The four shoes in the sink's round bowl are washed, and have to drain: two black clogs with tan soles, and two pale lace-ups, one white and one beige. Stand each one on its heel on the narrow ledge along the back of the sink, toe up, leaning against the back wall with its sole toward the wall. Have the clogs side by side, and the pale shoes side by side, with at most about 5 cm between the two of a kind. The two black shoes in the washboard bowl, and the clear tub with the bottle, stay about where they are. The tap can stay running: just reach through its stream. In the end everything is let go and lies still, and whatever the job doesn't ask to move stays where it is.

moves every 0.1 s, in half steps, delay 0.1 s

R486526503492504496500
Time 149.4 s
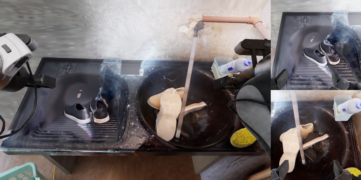C553 R579615340500588547600501497089e564566190 L424612338500587549600501498089e445567188

R469552508484506493500
R455574511479510489500
R461564514481508491500
R463566520478508493500
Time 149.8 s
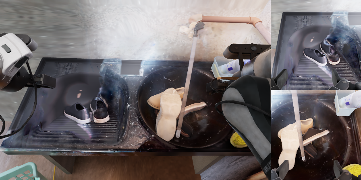C553 R574623340505592540600497495089e563562194 L424612338500587549600501498089e445567188

R464568526476510495500
R460576530472512494500
R466560530478510497500
R464560536476508501500
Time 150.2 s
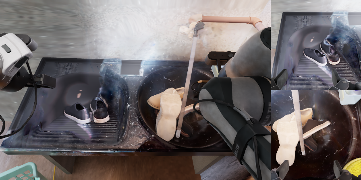C553 R569634341510596528599492491089e562553204 L424612338500587549600501498089e445567188

R464564538476508507500
R457572539473510508500
R464558538477508509500
R461564540479508513500
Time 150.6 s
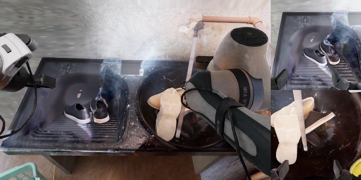C553 R564644343509598515599493489089e562545218 L424612338500587549600501498089e445567188

R459568542479508517500
R455576541479508521500
R464562536483506517500
R462564536489506521500
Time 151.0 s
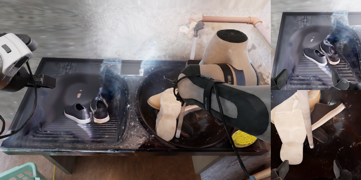C553 R559655346502600505599499487089e563540233 L424612338500587549600501498089e445567188

R458566533494504526500
R454570531498502530500
R462558526498500526500
R467554520505500522500
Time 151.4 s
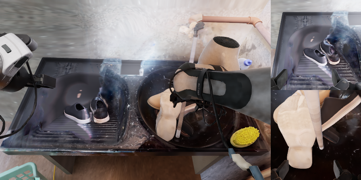C553 R553665349490599501598510484089e564538245 L424612338500587549600501498089e445567188

R469544514509500517500
R469538510511498515500
R474532502511498513500
R478526501511498511500
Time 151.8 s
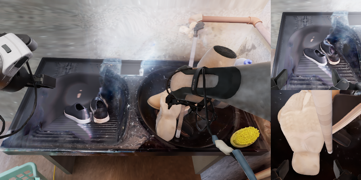C553 R548672351483598504597518484089e564538252 L424612338500587549600501498089e445567188

R484520501509498509500
R488516501510498507500
R490514503510498507500
R490514503510498507500
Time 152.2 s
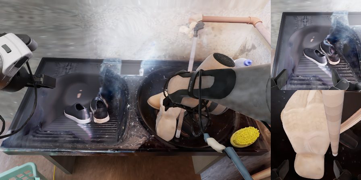C553 R546675351479598508596522484089e564538254 L424612338500587549600501498089e445567188

R490514503508500506500
R494510502506500504500
R498506502506498504500
hold
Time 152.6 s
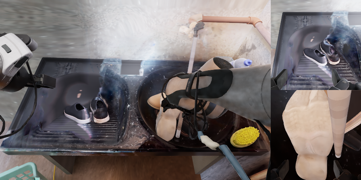C553 R544677351477597509596524484089e564538255 L424612338500587549600501498089e445567188

R502500504
R502498504
R502498504
hold
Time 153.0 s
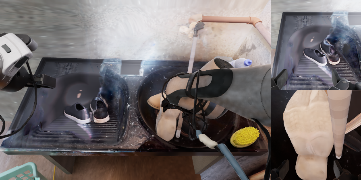C553 R544677351477597510596525485089e564538255 L424612338500587549600501498089e445567188

hold
hold
hold
hold
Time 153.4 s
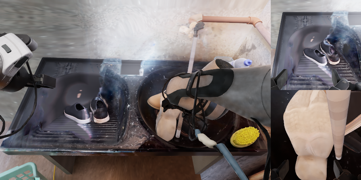C553 R545677351476596511596525486089e565538255 L424612338500587549600501498089e445567188

R498504500
R496510500
R496516500502500502500
R496520502
R498522502502498500500
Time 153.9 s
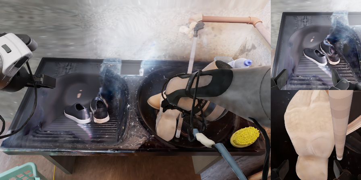C553 R544678351475596512595527486089e564538256 L424612338500587549600501498089e445567188

R498524504
R496524504502498500500
R496522504
R496524506
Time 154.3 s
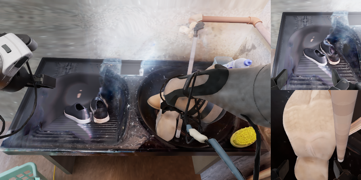C553 R543681351475596513595527487089e564538259 L424612338500587549600501498089e445567188

R498524506
R496524506
R496524508
R495522510
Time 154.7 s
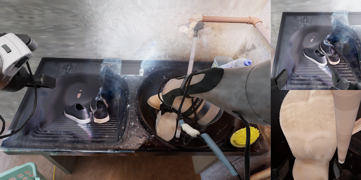C553 R543684351475596514595527487089e563538261 L424612338500587549600501498089e445567188

R495522512
R493522514
R493522516
R493522516
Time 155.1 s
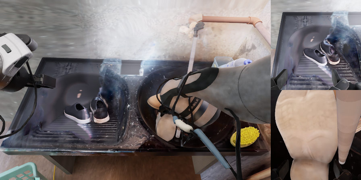C553 R542686350475596514595527487089e562539264 L424612338500587549600501498089e445567188

R493522518
R491522517
R491522517
R491524517
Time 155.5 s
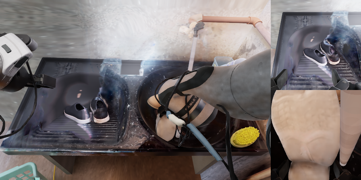C553 R541689351475596514595527487090e560539268 L424612338500587549600501498089e445567188

R491524515
R491526515
R493520516
R495516514
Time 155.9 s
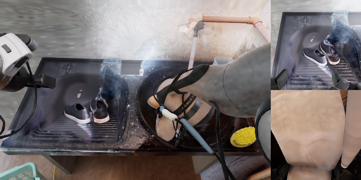C553 R541691351474596514595527487090e559540270 L424612338500587549600501498089e445567188

R495510514
R495508512
R495506512
R495506512
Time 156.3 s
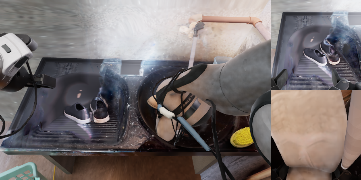C553 R541692352475596513595527487090e559540272 L424612338500587549600501498089e445567188

R495506510
R496504508
R498502506
hold
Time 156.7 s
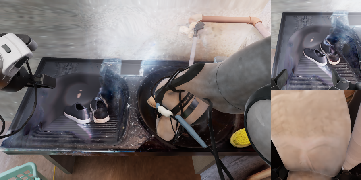C553 R540693353475596513596527488089e558541274 L424612338500587549600501498089e445567188

hold
R502496498
R502496498
R500496498
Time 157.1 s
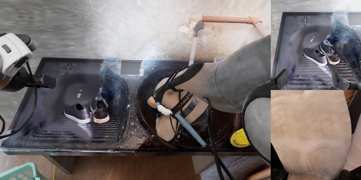C553 R540693353475596513596527487089e558541274 L424612338500587549600501498089e445567188

R498496498
R498496496
R498496496
R498496498
R500496498
R500496498
R500496496
R500498496
R500498496
R500500494
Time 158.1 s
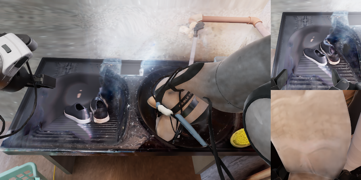C553 R540693354475596514596527487089e558541274 L424612338500587549600501498089e445567188

R500500494
R500500494
hold
hold
R500500500500500502460
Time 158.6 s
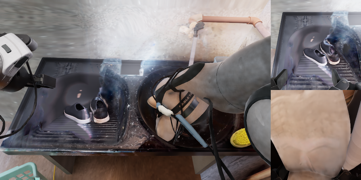C553 R540693353475596513596527487089e558541273 L424612338500587549600501498089e445567188

R500500500500500502460
R500500500500500502460
R498500500500500502460
R498500500500500502460
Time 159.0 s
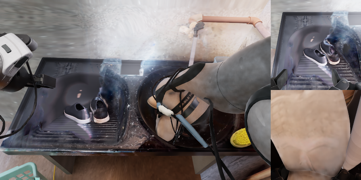C553 R540693353475596513596527488085e558541273 L424612338500587549600501498089e445567188

R498500500500500502460
hold
hold
hold
